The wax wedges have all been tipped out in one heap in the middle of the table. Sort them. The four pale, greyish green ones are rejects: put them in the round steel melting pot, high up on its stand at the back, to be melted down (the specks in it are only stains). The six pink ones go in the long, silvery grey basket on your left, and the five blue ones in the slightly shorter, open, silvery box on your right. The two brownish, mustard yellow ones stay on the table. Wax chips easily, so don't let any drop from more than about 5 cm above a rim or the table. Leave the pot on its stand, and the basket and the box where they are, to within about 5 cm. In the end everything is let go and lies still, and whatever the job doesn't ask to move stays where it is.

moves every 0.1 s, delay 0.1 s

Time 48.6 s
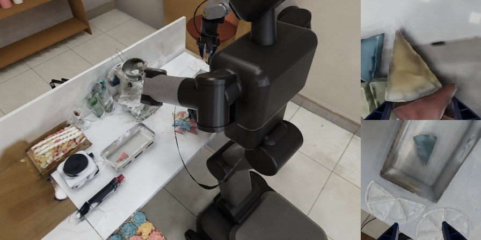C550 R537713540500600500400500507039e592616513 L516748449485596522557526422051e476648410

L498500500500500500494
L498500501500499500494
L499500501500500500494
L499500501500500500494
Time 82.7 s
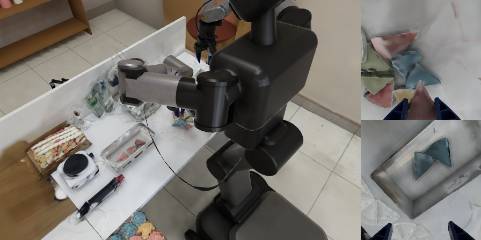C550 R533713533500600500405500468050e591615513 L498727445501600500426501433023e460630396

L492501496499495500500e498499496
L471504488497480500500e492496483
L445507476496462499500e485493465
L422508462496447499500e482488448
L409506449496437499500e484484438
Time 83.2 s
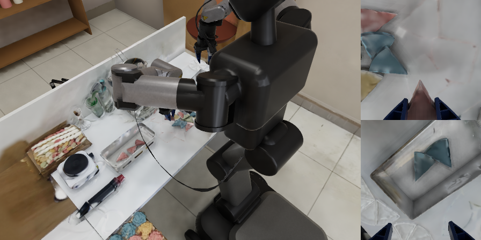C550 R533713533500600500405500468050e591615513 L479729436504600498467499406023e456627384

L404502437497434501500e490481434
L407496429499435503500e496478435
L419492429500442504500e502478442
L436490439500454504500e505482456
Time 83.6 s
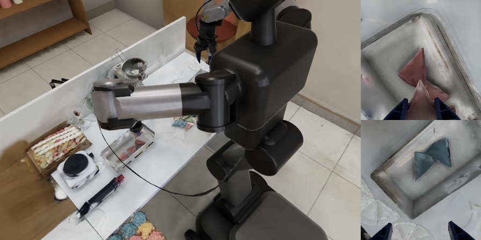C550 R533713533500600500405500468050e591615513 L442727410503600500556498417023e453620361

L462493460500472503500e505489474
L485497483500489502500e502495489
L498500496
hold
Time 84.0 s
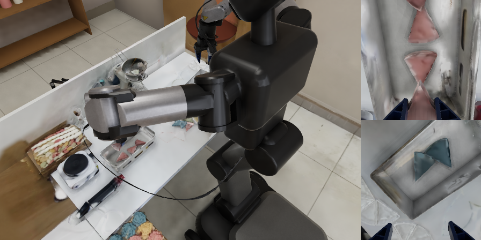C550 R533713533500600500405500468050e591615513 L433725400500600501574501433023e455616352

hold
hold
L500507499
L500512499
L500516499
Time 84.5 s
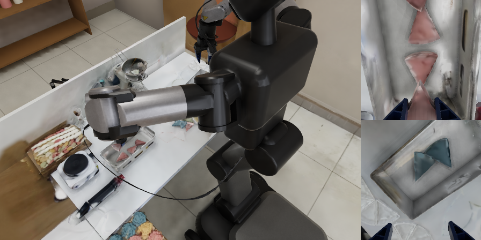C550 R533713533500600500405500468050e591615513 L433727400500600501574501433023e454617353

L500514499
L500514499
L500515500
L501516500
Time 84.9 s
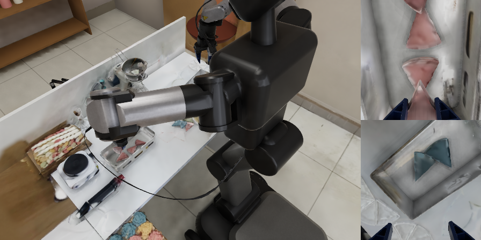C550 R533713533500600500405500468050e591615513 L433733400500600501574501433023e454620355

L501516499
L500516499
L500512499
L501512499
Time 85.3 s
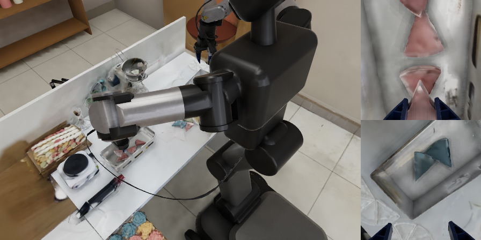C550 R533713533500600500405500468050e591615513 L433739400500600501574501433023e454624357

L500514500
L501516500
L500511499
L500505499500500499514
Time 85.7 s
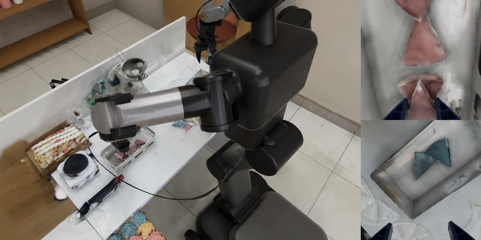C550 R533713533500600500405500468050e591615513 L433744400500600501574501433023e454626358

L500501500500500500511
L500500501500500500506
hold
hold
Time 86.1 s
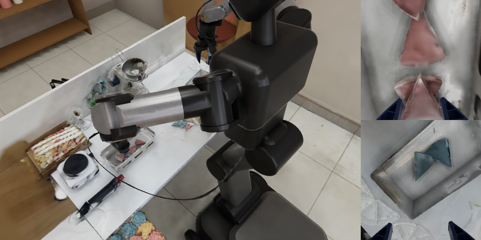C550 R533713533500600500405500468050e591615513 L433744399500600501574500433034e454627358

hold
L500491501
L500482501
L499470501
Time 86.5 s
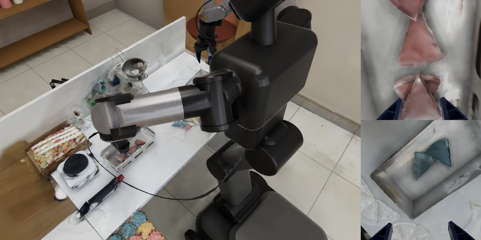C550 R533713533500600500405500468050e591615513 L433741399500600500574500433034e454624357

L499462501
L498460502
L499462502
L499478502
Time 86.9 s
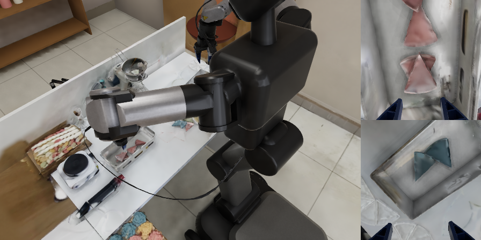C550 R533713533500600500405500468050e591615513 L433726399500600500574500433034e454617353

L499492502
hold
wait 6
R496502488500502500500
R493505476500505500500
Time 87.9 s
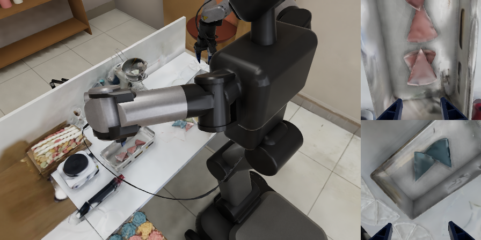C550 R533713532500600500405500470050e590616513 L433724400500600501574500433034e455615352

R490507467500510500500
R489508464500515500500
R492505476500509500500
R493505477500508500500
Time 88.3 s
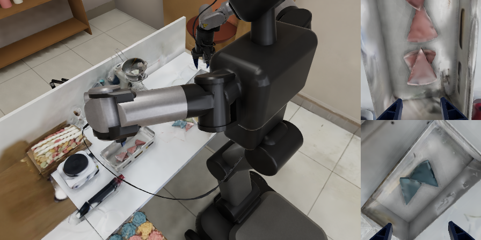C550 R529716519500600500401500486050e588616512 L433724400500600501574500433034e455615352

R491506472500515500500
R492505475499509500500
R493505476500509500500
R491507471501515500500
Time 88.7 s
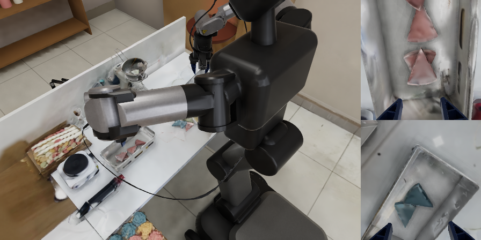C550 R527718511500600500400500507050e585617512 L433724400500600501574500433034e455615352

R493505474499508500500
R493505476499509500500
R491506472500516500500
R493505475500509500500
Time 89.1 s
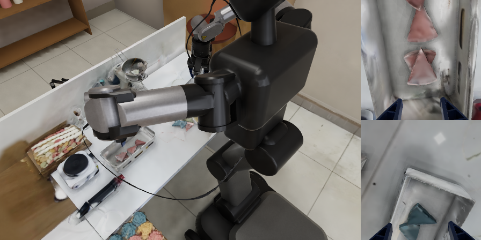C550 R523720500500600500404500527050e580619510 L433724400500600501574500433034e455615352

R494505476500509499500
R492507472500515499500
R493505476500509500500
R494505476500509500500
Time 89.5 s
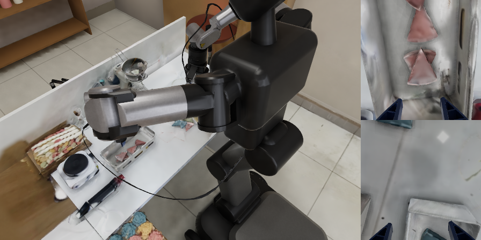C550 R520722490500600499409500541050e574621508 L433724400500600501574500433034e455615352

R492506471500515500500
R493505475500509500500
R493505476500509500500
R491506472500514500500
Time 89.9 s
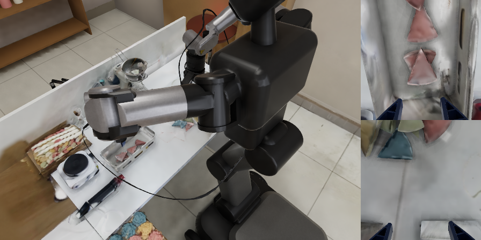C550 R518724481500600500419500558050e569624505 L433724400500600501574500433034e455615352

R493505476499509500500
R494504481500508500500
R494504482500510500500e486500491
R494504479500508500500e485500490
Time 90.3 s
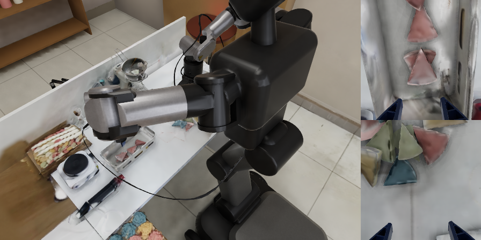C550 R515726471500600499429500570050e564626502 L433724400500600501574500433034e455615352

R495503486501507500500
R497502491500503500500
R498502494500502500500
R498502493500504500500
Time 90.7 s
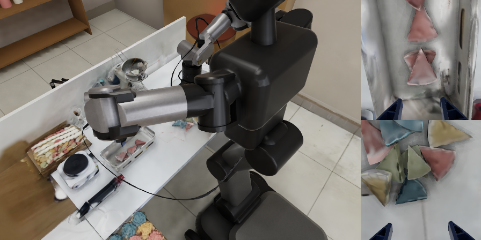C550 R514727467500600500434500575050e560626499 L433724400500600501574500433034e455615352

R498502492500504500500
R498502492500503500500
R497502492500503500500
R497502492500503500500e492497495
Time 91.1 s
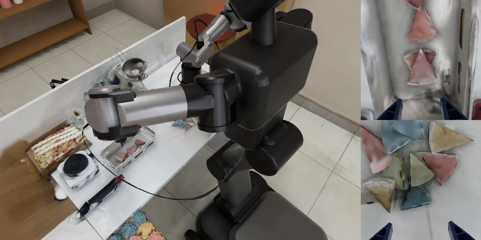C550 R513727464500600500438500579050e559627498 L433724400500600501574500433034e455615352

R498501494e494496496
hold
hold
hold
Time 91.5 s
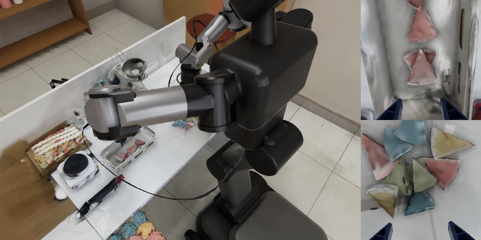C550 R513728463500600500439500580050e558627497 L433724400500600501574500433034e455615352

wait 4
R503513504
R507526508
R511535509
R510537507
R508530505
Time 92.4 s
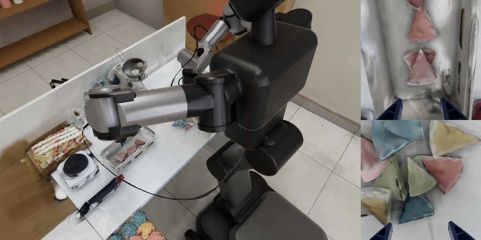C550 R514739466499600500439499580050e559632496 L433724400500600501574500433034e455615352

R506526503
R502525501
R502521500
R502516500
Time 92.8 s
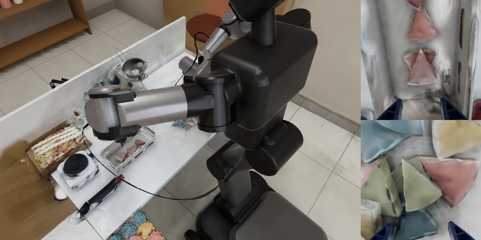C550 R516749467500600500440500580050e559638494 L433724400500600501574500433034e455615352

R501508500500501500495
R501503499500501500495e504507499
R501501499500500500494e503505500
R501501499499500499494
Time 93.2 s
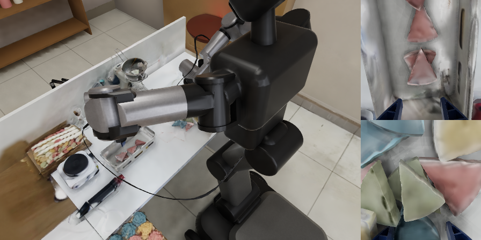C550 R516751467500600500440500580045e559640493 L433724400500600501574500433034e455615352

R501500500500500500494
R500500500500500500494
R500500499499499500494
R500500501500500500494
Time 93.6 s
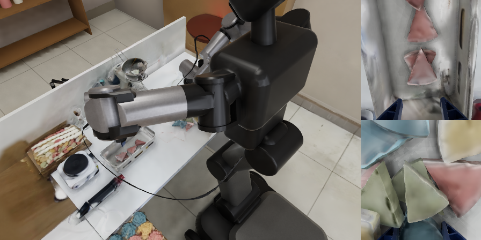C550 R516751467500600500440500580037e560641493 L433724400500600501574500433034e455615352

R500500500500501500494
R500500500500500500495
R500500500500500500495
R500490500500500500507
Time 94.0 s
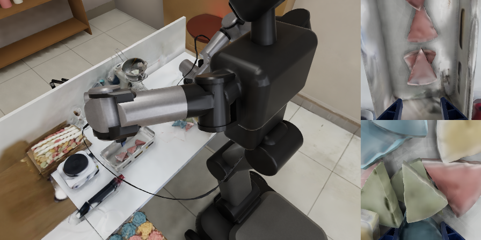C550 R516751467500600500440500580036e560640494 L433724400500600501574500433034e455615352

R500480500
R497464499
R495453498
R491451498
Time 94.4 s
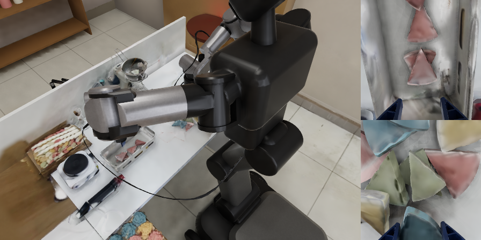C550 R516739466501600500440501580036e560634497 L433724400500600501574500433034e455615352

R491454497
R494473498
R496490500
hold
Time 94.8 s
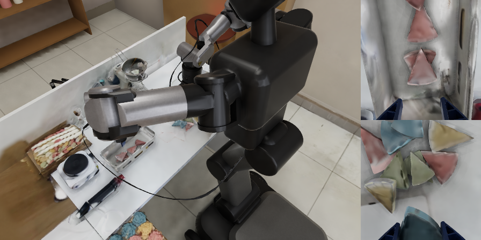C550 R514727465500600500440500580036e560626499 L433724400500600501574500433034e455615352

hold
R503500515500503500500
R506500530500506500500
R506501530500506500500
R507502529500506500500
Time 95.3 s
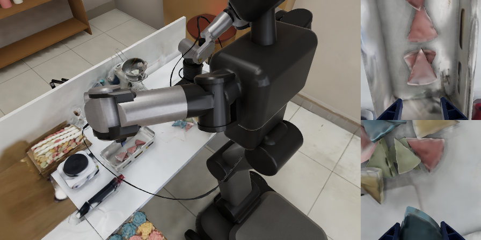C550 R516727474500600500444500583036e564625502 L433724400500600501574500433034e455615352

R507501532500507500500
R508501538500508500500
R504501525500505500500
R505501524500505500500
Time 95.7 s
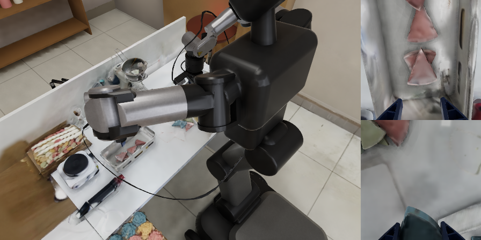C550 R518727487500600500452500588036e570625506 L433724400500600501574500433034e455615352

R506501529500506500500
R508501539500508500500
R504501525500505500500
R504502525500505500500
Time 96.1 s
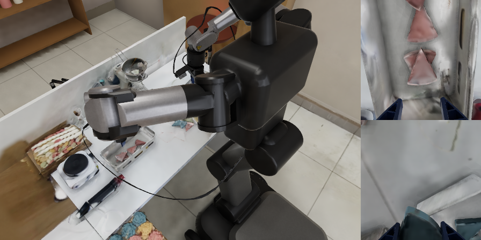C550 R521728498500600500459500591036e575624508 L433724400500600501574500433034e455615352

R506503529500506500500
R508503538501508500500
R505502524500505500500
R502515516500505501500
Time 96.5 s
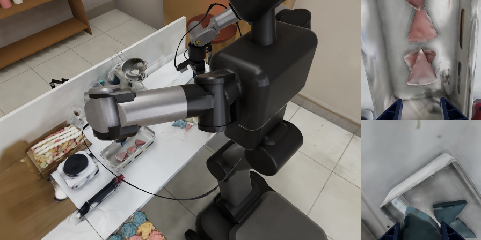C550 R523729509501600500465500594036e577626508 L433724400500600501574500433034e455615352

R502528513500504501500
R505533514500504499500
R504533507
R501534501
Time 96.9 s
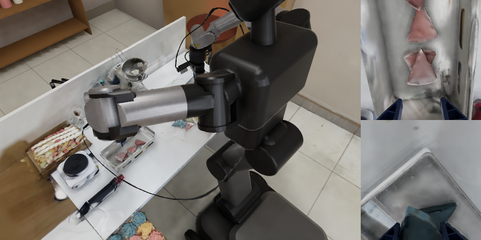C550 R524740514500600500470500595036e576631507 L433724400500600501574500433034e455615352

R501521498500500500514
R502508500500500500511
R500501501500500500506
hold
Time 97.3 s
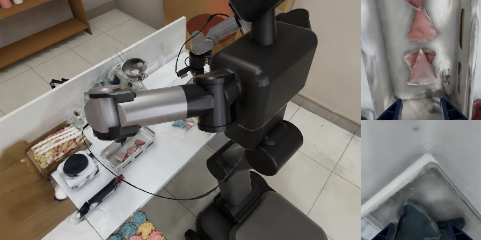C550 R524745514500600500470500595047e575635505 L433724400500600501574500433034e455615352

hold
hold
R500492499
R500484499
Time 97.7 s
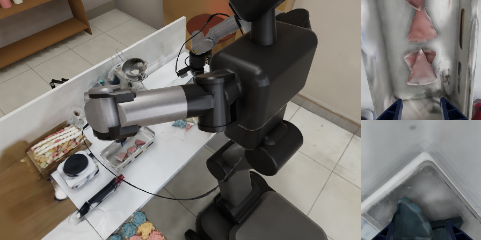C550 R524745513501600500470501595047e575634506 L433724400500600501574500433034e455615352

R497472498
R496465496
R494465490
R494468487
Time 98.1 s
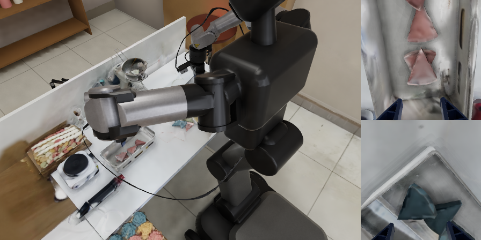C550 R524733511501600500471500596047e577628508 L433724400500600501574500433034e455615352

R495482491
R497493498
hold
hold
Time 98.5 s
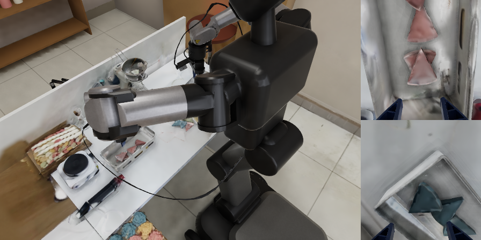C550 R523728509500600500470500595047e576625508 L433724400500600501574500433034e455615352

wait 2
R495500494e496500498
R483501473e484503493
R470502446499499500500e469506485
R463501422498497500500e459508477
R465499411499496500500e454508471
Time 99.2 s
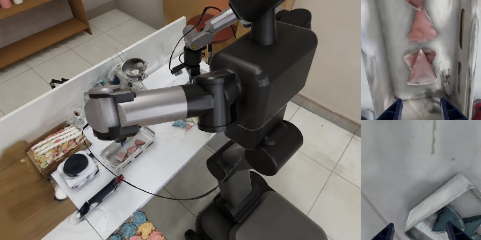C550 R513729491501600499472501596047e567627503 L433724400500600501574500433034e455615352

R471498407500496500500e455507466
R479497415500496501500e460506465
R487497432500497501500e470504470
R494497458e481502480
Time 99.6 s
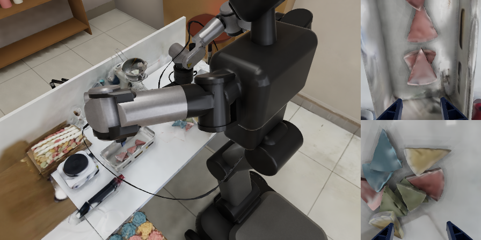C550 R505728457500600499469501595047e553629492 L433724400500600501574500433034e455615352

R498498482e492501491
R499499496
hold
hold
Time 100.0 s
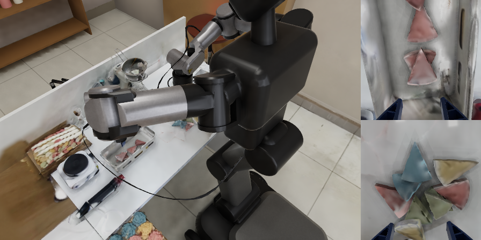C550 R504728453500600499468501595047e550630489 L433724400500600501574500433034e455615352

hold
R496507498499499504500
R494515497498499509500
R496524495497499512500
R495529495496499513500
R497529494495499513500
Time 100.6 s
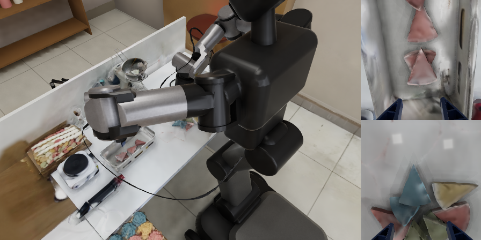C550 R499735451482598496467498594047e554634491 L433724400500600501574500433034e455615352

R498528495496499512500
R499526496497499506500
R500524496
R497518498
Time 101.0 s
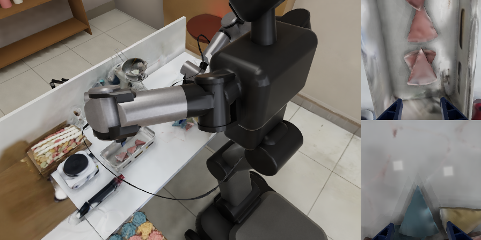C550 R497745450471595492466498594047e559641492 L433724400500600501574500433034e455615352

R498515498
R499508499500500500494
R501504499500500500494
R501501499500500500489
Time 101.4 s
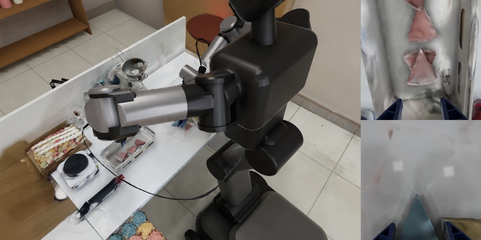C550 R496748450471595492466498594042e558644490 L433724400500600501574500433034e455615352

R501501499500500500489
R501501499500500500489
R502501499500500499489
R502501499500500499489
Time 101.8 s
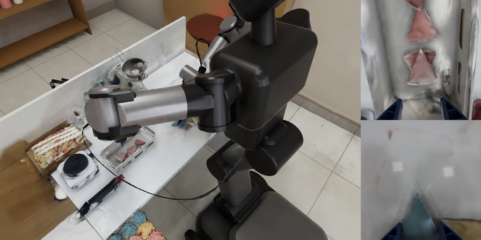C550 R496748450471595492466498594032e558644490 L433724400500600501574500433034e455615352

R501501500500500500494
R500501501500500500494
R503493501500500500494
R506484502500500500504
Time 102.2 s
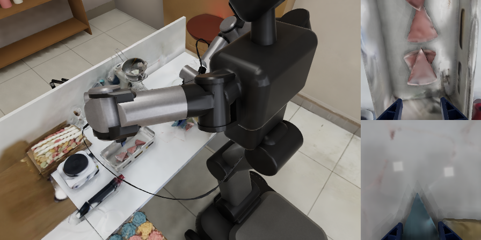C550 R497748449472596491466498594032e558642491 L433724400500600501574500433034e455615352

R508474504502500495500
R508469505503500491500
R506465505504499489500
R508466506504499487500
